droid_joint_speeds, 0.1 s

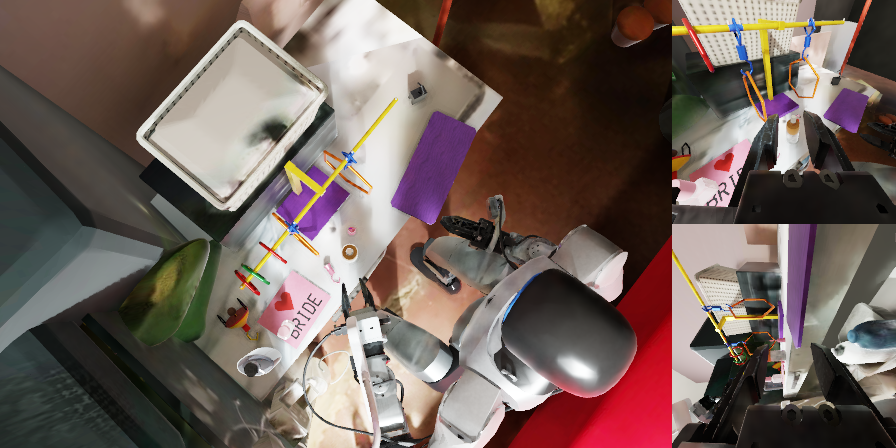R joints 23 -6 5 25 82 13 52, 164 -135 18, 96 27 -11, -11 -3 -99, 44. L joints 21 63 -15 -39 -40 0 0, 234 101 168, 77 -59 -25, -60 -80 1, 24. Camera 246 141 1170, 8 -11 -99, -78 -63 0

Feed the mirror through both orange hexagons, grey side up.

[-0.01, -0.03, 0.01, 0.01, 0.03, 0.01, 0.00, 0.47, 0.00, 0.00, 0.00, 0.00, 0.00, 0.00, 0.00, 0.71]
